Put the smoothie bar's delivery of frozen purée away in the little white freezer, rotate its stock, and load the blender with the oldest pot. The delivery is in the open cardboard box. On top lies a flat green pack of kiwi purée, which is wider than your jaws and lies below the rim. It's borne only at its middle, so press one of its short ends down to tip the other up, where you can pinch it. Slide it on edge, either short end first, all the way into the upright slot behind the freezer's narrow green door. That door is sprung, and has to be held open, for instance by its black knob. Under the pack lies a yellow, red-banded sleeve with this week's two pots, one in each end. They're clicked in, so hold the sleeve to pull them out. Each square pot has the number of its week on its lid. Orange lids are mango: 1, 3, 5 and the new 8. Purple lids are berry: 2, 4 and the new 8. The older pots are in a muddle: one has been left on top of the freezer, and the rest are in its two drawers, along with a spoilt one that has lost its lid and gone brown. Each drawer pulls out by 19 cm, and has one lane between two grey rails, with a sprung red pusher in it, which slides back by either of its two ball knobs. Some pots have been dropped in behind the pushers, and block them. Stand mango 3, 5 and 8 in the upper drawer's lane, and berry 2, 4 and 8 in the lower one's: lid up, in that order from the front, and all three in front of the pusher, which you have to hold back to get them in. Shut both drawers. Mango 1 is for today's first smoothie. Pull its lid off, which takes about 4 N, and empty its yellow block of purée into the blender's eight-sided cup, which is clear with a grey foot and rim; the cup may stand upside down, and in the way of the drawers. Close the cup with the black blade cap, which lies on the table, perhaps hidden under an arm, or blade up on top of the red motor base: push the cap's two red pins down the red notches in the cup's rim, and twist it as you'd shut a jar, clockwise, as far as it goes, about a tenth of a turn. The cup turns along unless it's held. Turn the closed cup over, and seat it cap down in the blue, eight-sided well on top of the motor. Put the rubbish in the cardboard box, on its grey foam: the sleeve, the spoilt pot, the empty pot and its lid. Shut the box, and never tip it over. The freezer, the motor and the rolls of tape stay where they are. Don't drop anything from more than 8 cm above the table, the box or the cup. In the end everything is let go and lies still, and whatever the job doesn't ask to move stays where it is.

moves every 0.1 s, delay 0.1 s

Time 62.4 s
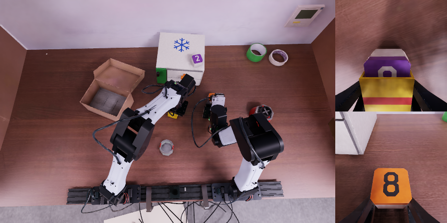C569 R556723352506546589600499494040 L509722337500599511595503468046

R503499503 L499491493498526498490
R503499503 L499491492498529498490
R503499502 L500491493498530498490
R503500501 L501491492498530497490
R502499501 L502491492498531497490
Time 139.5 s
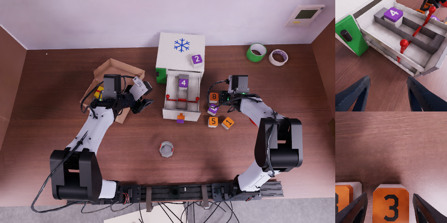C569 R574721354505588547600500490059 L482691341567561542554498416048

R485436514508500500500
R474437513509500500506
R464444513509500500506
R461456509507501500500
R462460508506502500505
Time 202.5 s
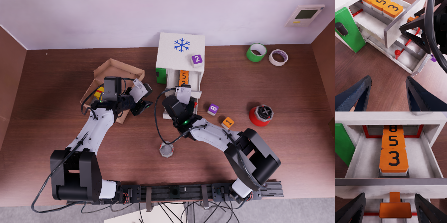C569 R517702351508552585599502490064 L482693339567563540554496416045

R507495540506500498500 L501491507503500500500
R507495538506500498500 L501491507
R507495534505500498500 L501491507
R506494529503500499500 L501494505
R506495527503500499500 L501498502
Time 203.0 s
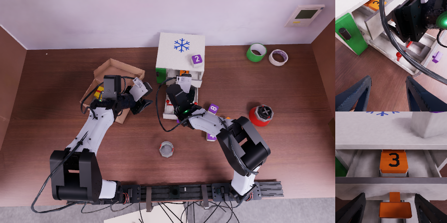C569 R519702365508547588600501490064 L482691341567562541554498416045

R505494523503500499500
R505495520
R505494517
R505494516
R505494515
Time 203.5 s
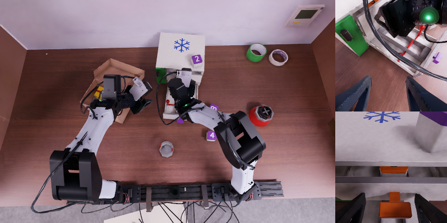C569 R519702371509546588600500490064 L482691341567561542554499416045

R504494515
R504494515
R504494512
R504494509
R504494508
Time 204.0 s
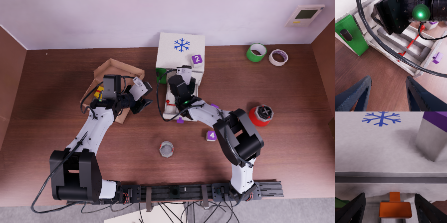C569 R520702374509545589600500490064 L482691341567561542554498416045

R504494508
R504494508
R504494508
R504494508
R504494508
R504494508
R503489495 L510511502500504500500
R501484481 L521522503500507500500
R501480469500500501500 L529533503498510500500
R512484464497504502500 L532541499496512500500
R516489465496506504500 L532541499497512500500
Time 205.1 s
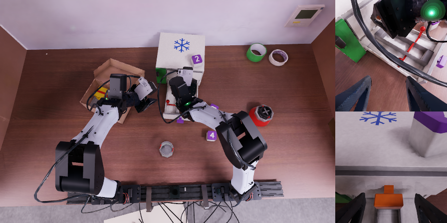C569 R521700370510547588599498489064 L488696344569560539550500413045

R522498468494508505500 L531537500498513500500
R528506468491510506500 L522525497499510500500
R533508469490512507500 L512514496499507500500
R530506474492511507500 L506505496500505499500
R533507475492512508500 L505504496500504499500
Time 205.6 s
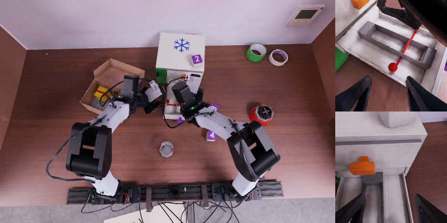C569 R530702359517558579598498480064 L495705345572562532542499409045

R534510472491512508500 L504506495499504499500
R530510473491511508500 L504506495499504499500
R530510473491511508500 L504506495499503500500
R529510473491511508500 L503505496
R528511473491510507500 L502503497
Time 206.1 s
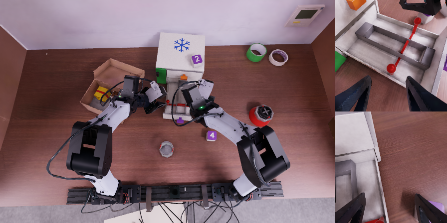C569 R543707350526570567594499465064 L496706344573561530539499408045

R518507480494507506500 L500503498
R514506481495506506500 L499502499
R514506481495505505500 L499502499
R515506481495505505500
R514505483496505504500
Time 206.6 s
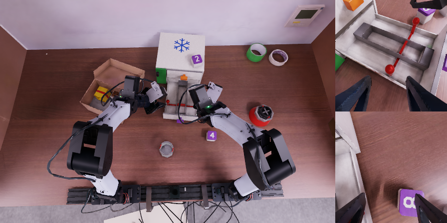C569 R550710345528576558590500456064 L497706344573561530538499408045

R511504484496504504500
R510504484496503503500
R509503485497503503500
R509503485497503503500
R510504485497503503500
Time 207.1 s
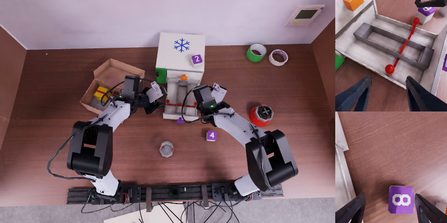C569 R554712342529580553588500453064 L497706344573561530538499408045

R508503486497502502500
R506502487498502502500
R503501489
R503500489
R503500489
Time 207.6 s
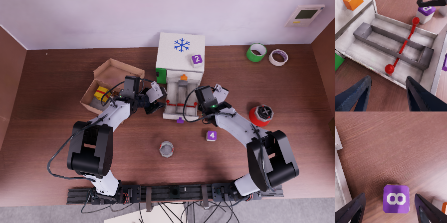C569 R555713341529581551587500451064 L497706344573561530538499408045

R503500489
R502500493
R501501496
R501501497
R501501498
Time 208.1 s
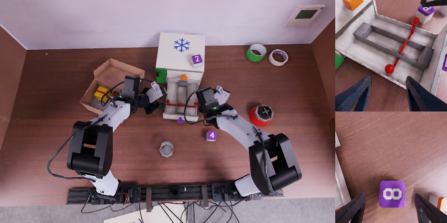C569 R556713339529581551587501450064 L497706344573561530538499408045

hold
hold
hold
R502506503500500500496 L505507501500500500496
R503511505 L508511503
R504515506 L511514504
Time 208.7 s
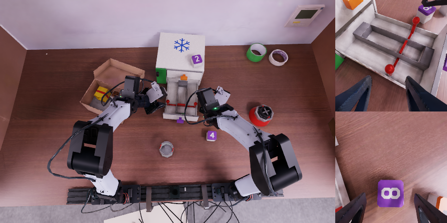C569 R556713339528581551586501450062 L497707344573561529538499408042

R502514504 L508510502
R501517501497498498500 L506507502499499500495
R500518500497498498500 L505506504500498500495
R500519500497498498500 L506507504
R500519499496498498500 L507507504
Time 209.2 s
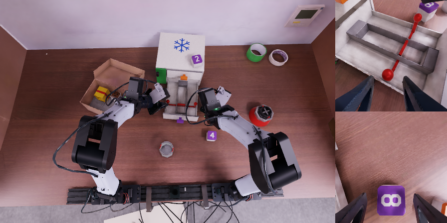C569 R557715340528581552586504449061 L500711345574561528537498407037

R500518500496498498500 L506507503
R500517500497498498500 L506507503
R500515500497498498500 L504505503
R500514499497498498500 L503503503
R500512500497498498500 L501501503
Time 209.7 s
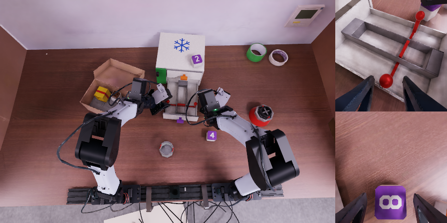C569 R557717340528581552586503449061 L502714345574561528538497407037

R500511500497498498500 L501500503
R500511500497499498500 L501499503
R499511500497499498500 L501499502
R499508501 L501499502
R499503502
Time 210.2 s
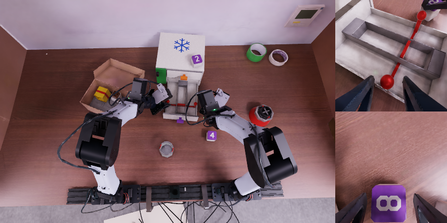C569 R557720339529582550586501449061 L502714346573561529538498408037

R499499503
R499498502
R499499502
R499499502
R499498502
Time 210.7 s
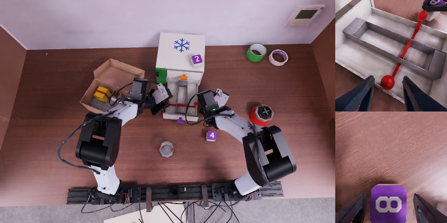C569 R557721339529582549586500450061 L502714346573562529539498408037

R499498502
R500497502
R500497502
R500497502
R499497502
R499498502
R500498501
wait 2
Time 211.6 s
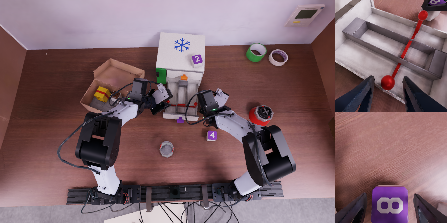C569 R557721340529582550586500450061 L502714346573562529539498408037

R500499500501500500460 L500500500500500500463
R500499500500500500460 L500499500500500500463
R501499500500500500480 L500499500500501500485
R500499500500500500481 L500500499500501500485
R500500500500500500481 L501499500500501499484
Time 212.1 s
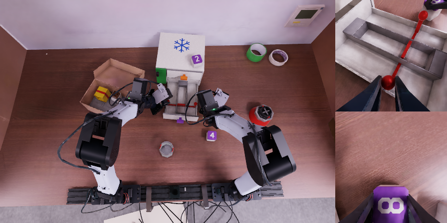C569 R557721340529582550586500450040 L502714346573562530539498408017

R499486502502500500490 L501499509500494495490
R499473503503500501490 L502498519500487491490
R497461509506500502490 L503499526499482487490
R494452516509500503490 L503499526496479485490
R483455519507495503490 L502499526493477484490
R474463517504490501490 L502499526491476483490
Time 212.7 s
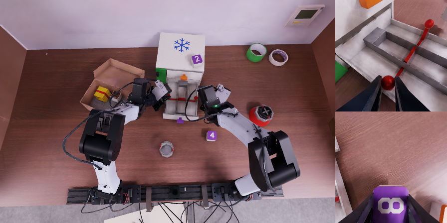C569 R556712342528581552586502450040 L503714355574551545552500414017

R464473517502485500490 L502499525491476484490
R456481517500481500490 L501500524491477484490
R460490515497482499490 L501500521492479486490
R460500514495481498490 L501500522492480486490
R458503515495481498490 L501499525493479485490
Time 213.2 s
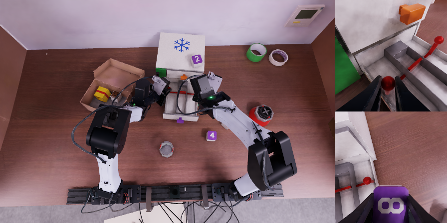C569 R544700351519579559593504464040 L504714364569540560569489428017

R459503513496482499490 L501499525493481486490
R457504513496482499490 L501499519494485489490
R456507512496482499490 L500499513494489492490
R464507509496485499490 L500500509495492494490
R466512504496489500490 L500500508496494495490
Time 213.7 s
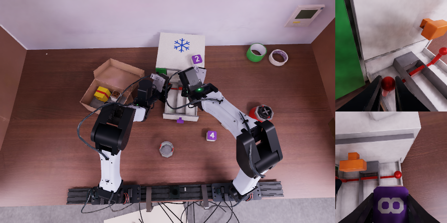C569 R530700358510580560598501483040 L505714369564536568576480438017

R468514502497493500490 L500500507497494496490
R472513501498495500490 L500500507497495496490
R480517499498497500490 L500500505497495497490
R488518501 L500500504498496498490
R491518502 L500500502499498498490
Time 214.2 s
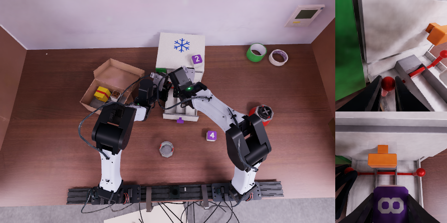C569 R521705360506581558600499490040 L505714371562535570578477442017

R492517501
R495514500
R497512499
R498512498
R498512498
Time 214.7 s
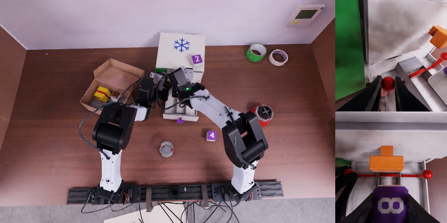C569 R520707361506581559600500490040 L505714372561535571579475444017

R498515498
R499518498
R499521497
R500520496497500500490
R501519494496500499490
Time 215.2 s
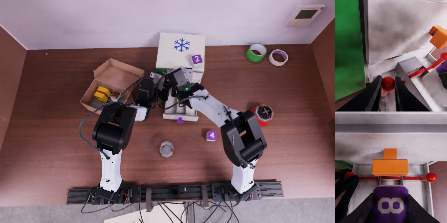C569 R520708363505580560600501490040 L505714372561535571579475444017

R502518493496500499490
R502517493496500499490
R502516493496500499490
R502516493496500500490
R501514494497500500490
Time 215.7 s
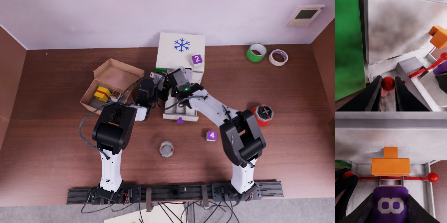C569 R520710362505580559600501490040 L505714372561535571579475444017

R500509496
R499504498
R500502499
hold
hold
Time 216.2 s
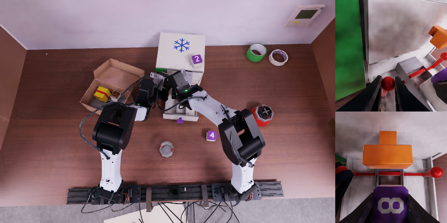C569 R520713361505581558599501490040 L505714372561535571579475444017

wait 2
R499508499
R497515499
R498513499
R499508498
R499500499500499499521
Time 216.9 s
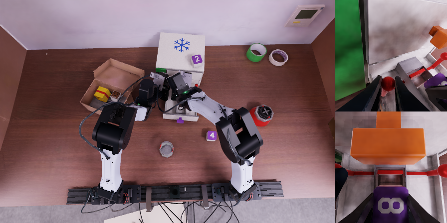C569 R520717361505582557599501490040 L505714372561535571579475444017

R499499499500499499521
R499499499500499499515
R499498500
R499498500
R499498500
R496481500503500501500
R493463501505499502500
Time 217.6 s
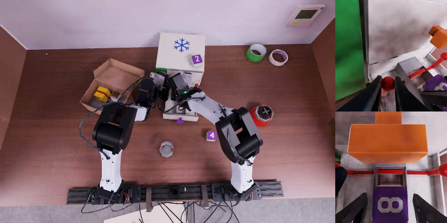C569 R520717361505582557599501490059 L505714372561535571579475444017

R495450494506500503500
R496436491508500505500
R504441485509501506500
R514458477507501505500
R522480469502502502500
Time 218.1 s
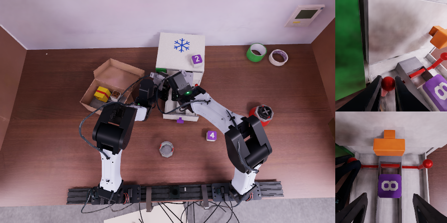C569 R520705355504581558600502492059 L505714372561535571579475444017

R523490467
R523489467501501502500
R523487468502501503500
R522485469502501504500
R522487468501501503500
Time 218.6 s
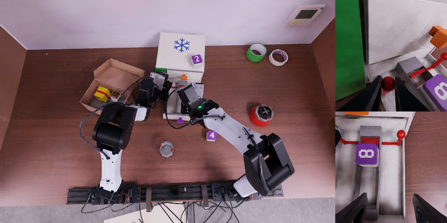C569 R530705340505583556600500491059 L505714372561535571579475444017

R521490468501501503500
R522493467500501503500
R523496465499501503500
R522497466499501503500
R521501467498501503500
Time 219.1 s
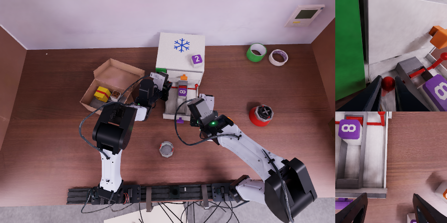C569 R539704325505584555600499492059 L505714372561535571579475444017

R521506468497501503500
R520509470497502502500
R513505479498501503500
R510505484499501503500
R510506485499501503500
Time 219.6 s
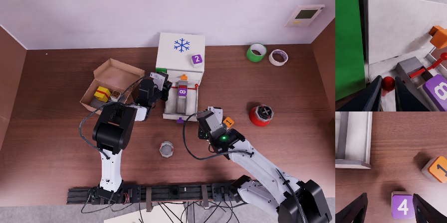C569 R546708313505586551600499492059 L505714372561535571579475444017

R510507485498501502500
R508505488499501502500
R507503490499501502500
R506502491
R505502492
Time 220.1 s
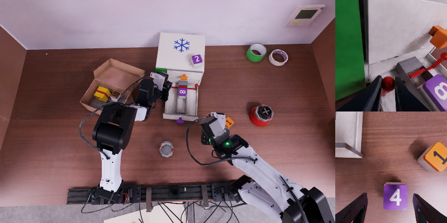C569 R549711308506587549600498492059 L505714372561535571579475444017

R505502492499501502500
R505502492
R505502493
R504501495
R502499497
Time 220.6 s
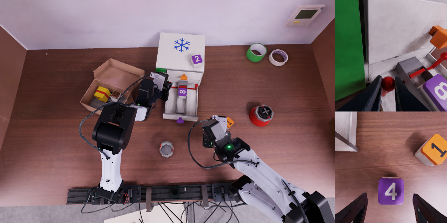C569 R551713305506588548600498492059 L505714372561535571579475444017

R501498499
R501498499
R501498499
R501498499
R501498499
hold
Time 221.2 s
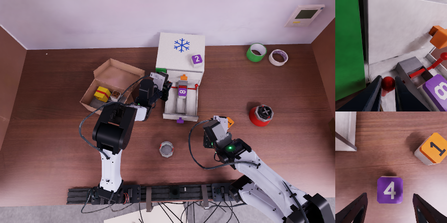C569 R551713305505587548600499491059 L505714372561535571579475444017

hold
hold
hold
hold
R500506503499501500500
R500511505
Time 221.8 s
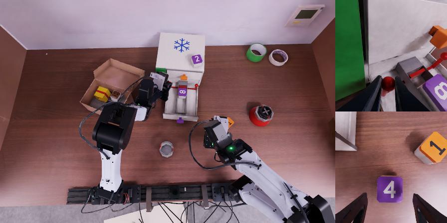C569 R552713305504588548600500491059 L505714372561535571579475444017

R500515507
R500513505
R500511503
R499510502
R499512501
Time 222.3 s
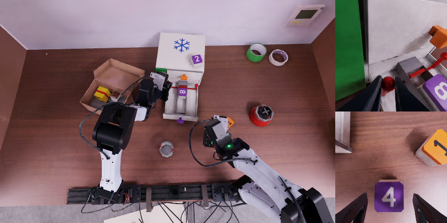C569 R552717306505588548599501489059 L505714372561535571579475444017

R499512501
R499512501
R499509501
R499506501
R499503501
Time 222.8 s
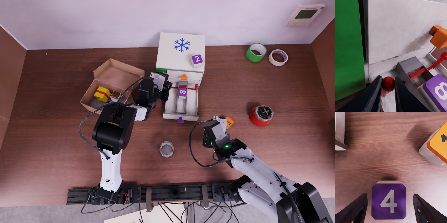C569 R552720306505588547599501489059 L505714372561535571579475444017

R499502502
R499502502
R499502502
R499502501
hold
hold
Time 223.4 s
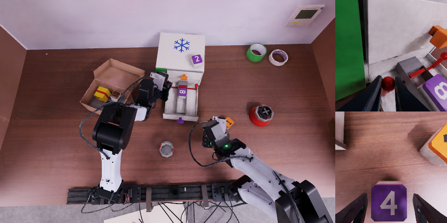C569 R552721307505588547599500489059 L505714372562535571579475444017

hold
hold
R500500500500500500460
R500500500500500500460
R500500500500500500481
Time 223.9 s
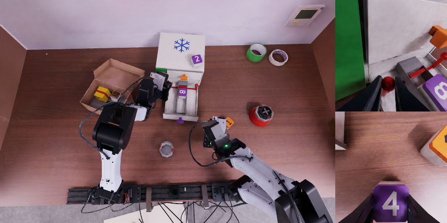C569 R552721307505588547599500490040 L505714372562535571579475444017

R500500500500500500481
R500500500500500500481
R497482506503500502490
R494463512506500504490
R486444521506500504490
R478428533508500505490
R471432543507500504490
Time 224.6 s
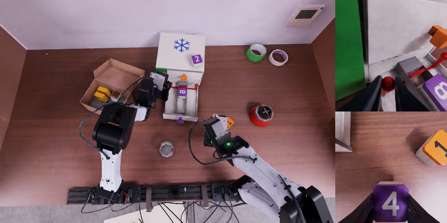C569 R551713308505589546600500490040 L505714372562535571579475443017

R469444545504500502490
R469465543
R470477541
R471484539502501501490
R479486527
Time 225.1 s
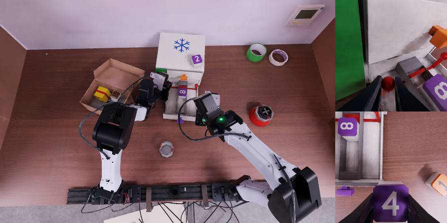C569 R540698325503588547600501491040 L505714372562535571579476443017

R478488527
R476490531502501501490
R471493538
R479493527
R479499523
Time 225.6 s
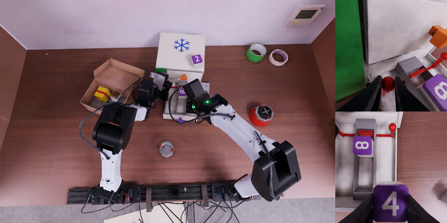C569 R532699337504589546600500491040 L505714372562535571579476443017

R476504525502501500490
R473507528
R470507523503501501490
R469501517504502501490
R472495513505502502490
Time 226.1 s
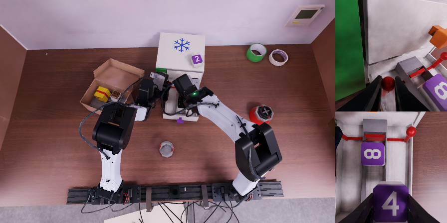C569 R525707344505590543600499492040 L505714372562535571579476443017

R480498510505502502490
R488501509505503501490
R491504508504503501490
R493506504503502500490
R494503503
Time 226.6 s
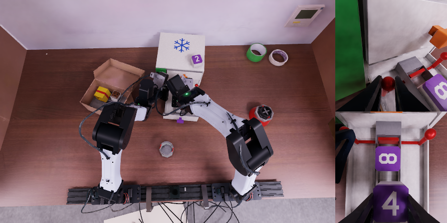C569 R519709347503589545600501491040 L505714372562535571579476443017

R497502500
R498503499
R498503499
R498503499
R498506499
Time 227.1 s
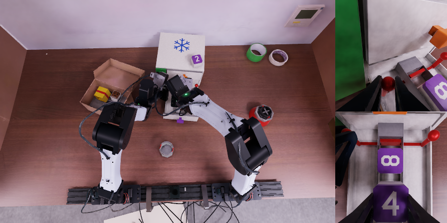C569 R518710347503589546600501491040 L505714372562535571579476443017

R498509499
R498511499
R498510498
R498506498
R498503498
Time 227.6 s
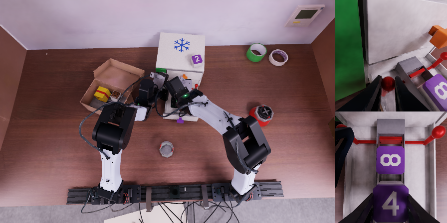C569 R518713347503589546600501491040 L505714372562535571579476443017

R498501499
R498501499
R498501499
R498501499
hold
hold
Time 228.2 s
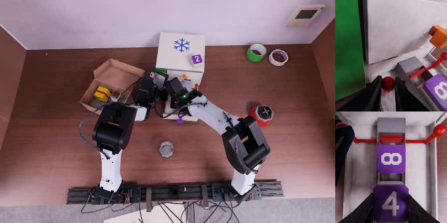C569 R518713347504588547600501491040 L505714372562535571579476443017

hold
hold
hold
hold
R500506502
R501512504
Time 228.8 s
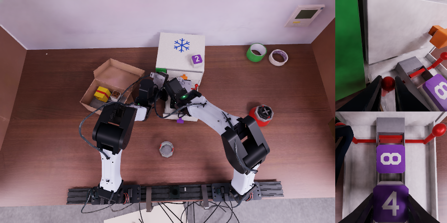C569 R518713347504588547599501490040 L505714372562535571579476443017

R503509510500501500490
R503503516
R503494524501501502490
R502486532503501504490
R502486526503500504490
